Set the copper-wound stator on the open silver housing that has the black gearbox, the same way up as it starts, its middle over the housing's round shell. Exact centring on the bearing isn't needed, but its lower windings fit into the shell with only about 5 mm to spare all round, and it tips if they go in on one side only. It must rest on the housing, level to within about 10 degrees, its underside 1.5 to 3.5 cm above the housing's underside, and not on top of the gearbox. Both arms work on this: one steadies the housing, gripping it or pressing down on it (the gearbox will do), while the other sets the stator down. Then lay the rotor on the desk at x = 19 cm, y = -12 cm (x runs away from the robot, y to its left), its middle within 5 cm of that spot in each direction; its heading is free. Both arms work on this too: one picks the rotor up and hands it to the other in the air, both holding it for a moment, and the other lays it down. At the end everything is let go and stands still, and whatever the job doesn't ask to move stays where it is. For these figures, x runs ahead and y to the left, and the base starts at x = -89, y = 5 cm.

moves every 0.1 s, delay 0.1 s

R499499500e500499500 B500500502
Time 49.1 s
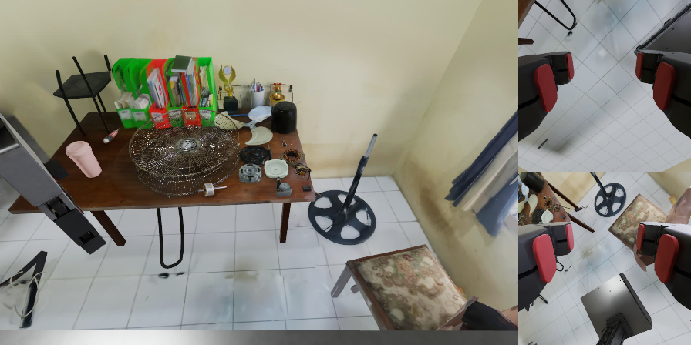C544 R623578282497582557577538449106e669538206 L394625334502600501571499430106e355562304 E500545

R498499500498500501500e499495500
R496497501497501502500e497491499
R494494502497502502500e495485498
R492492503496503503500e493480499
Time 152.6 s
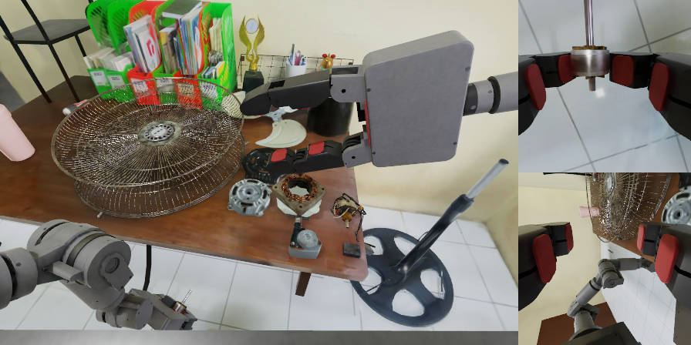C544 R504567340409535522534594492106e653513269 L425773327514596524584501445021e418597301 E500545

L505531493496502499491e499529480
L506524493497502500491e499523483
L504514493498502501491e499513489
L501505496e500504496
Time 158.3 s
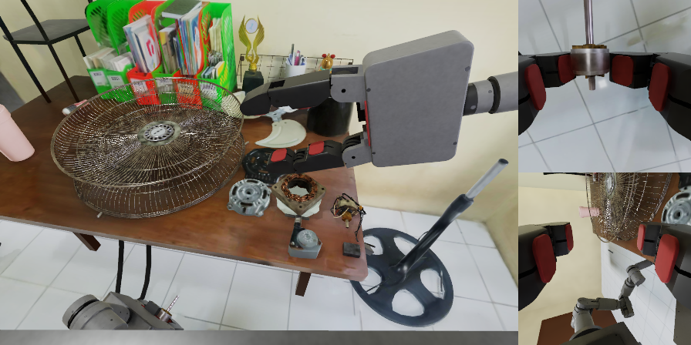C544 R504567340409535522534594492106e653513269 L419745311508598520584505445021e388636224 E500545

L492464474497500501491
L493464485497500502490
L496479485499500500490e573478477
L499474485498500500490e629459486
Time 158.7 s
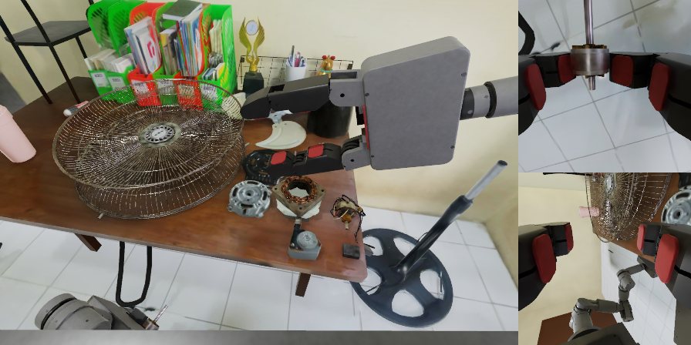C544 R504567341409535521534594492106e654512272 L415732302506599516583504445021e396634219 E500545

L500480488499500500490
R500503500 L503477486496499500491
R500506500 L502480492499500500490
R500507499 L501474491497501502490
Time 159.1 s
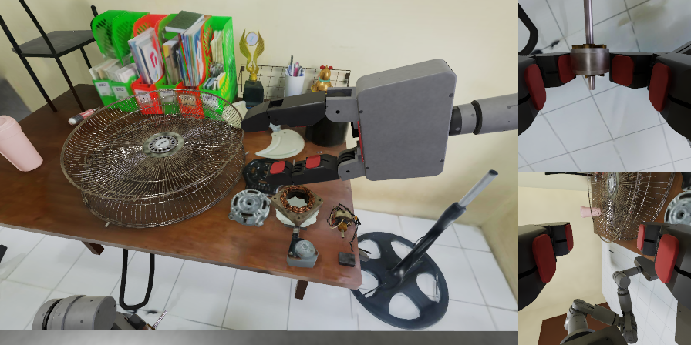C543 R503573342409535521534594492106e654516276 L414732298506599513583503444021e423629217 E500545

R500508499 L502479493499502501490e497479498
R501509500 L502473492499502500490
R501509500 L506463492494502502490
R500509499 L504473493498501501490
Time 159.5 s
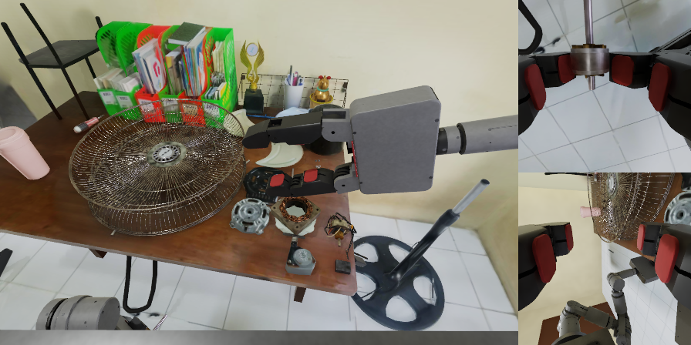C543 R502582343409535521534594492106e655522280 L415730294504600508581501442021e423629217 E500545

R500509499 L504472495501502500490
R500509499 L508462492495502502490
R500510499 L505473494499501501490
R501510500 L505472496500502500490
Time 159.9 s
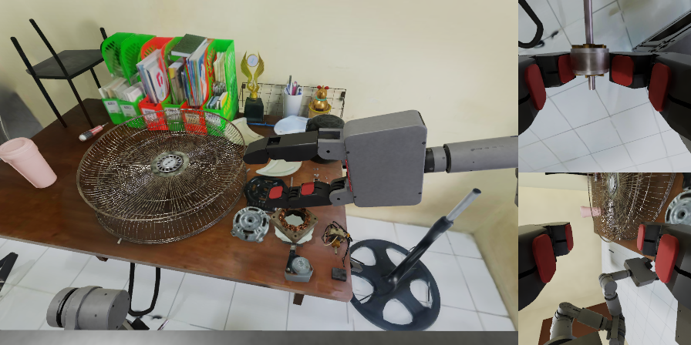C544 R502590346409535521534594492106e657528287 L418726296502600505580501440021e424628224 E500545

R501510500 L509460494498503501490
R500510499 L510456489496502502490
R500510499 L513455495498504501490
R501510500 L514455495499507501490
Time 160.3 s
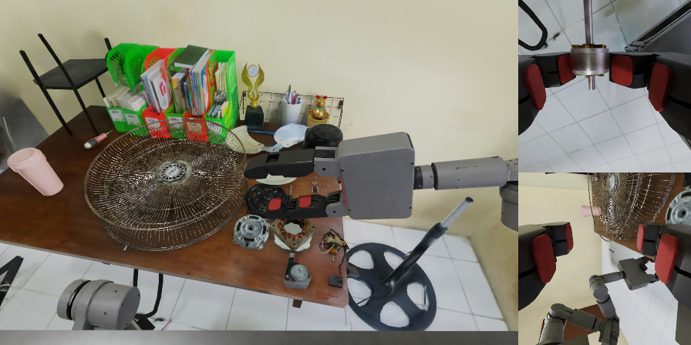C544 R502602343409535522534594491106e658539286 L421723292500600500577500436021e424630225 E500545

R501511499 L516457496498510502490
R500511500 L508474497500506499490
R500511500 L509475497501507499490
R501510499 L517463497501511500490
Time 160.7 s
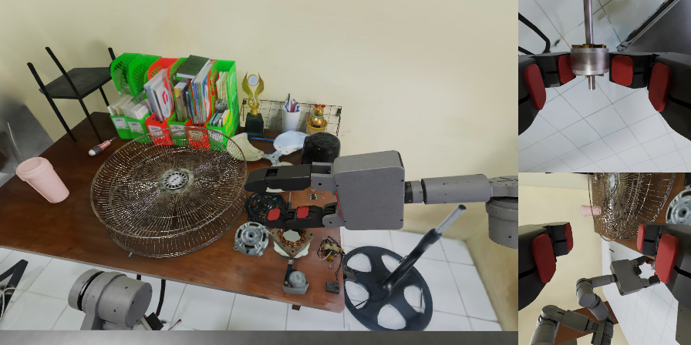C544 R501612340408535521534594492106e657548285 L426718287499600499570500429021e425631225 E500545

R501510499 L520458497500513501490
R500510500 L521458498500513500490
R500511499 L520459498499512501490
R501511499 L521459499499512501490e503496531
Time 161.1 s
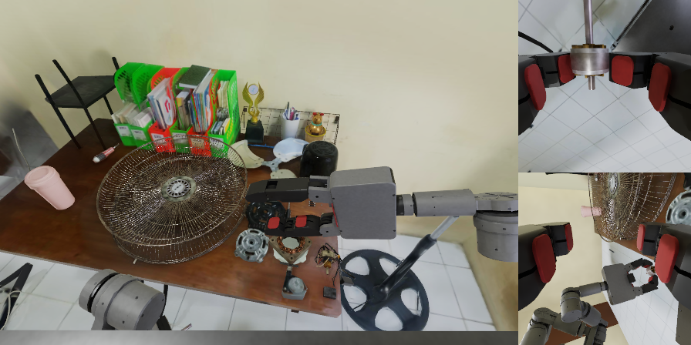C545 R502623341408534520534594492106e658557288 L436712285497600499556500417021e427633227 E500545

R500511500 L521460500499513501490
R500509500 L521461502499514501490
R500507500 L522461505500514501490
R500504500 L523462509500516499490
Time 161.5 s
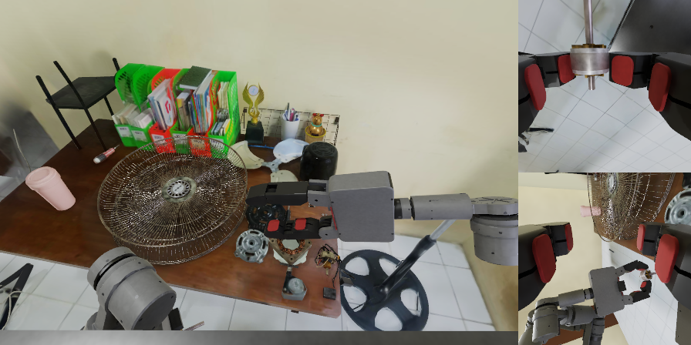C545 R502626341408534520534594492106e658559288 L445697285496600498539500408021e429632242 E500545

L524463511499517497490
L513477507499510499490
R500504499 L513477509499511499490
R500508499 L520470515498516497490
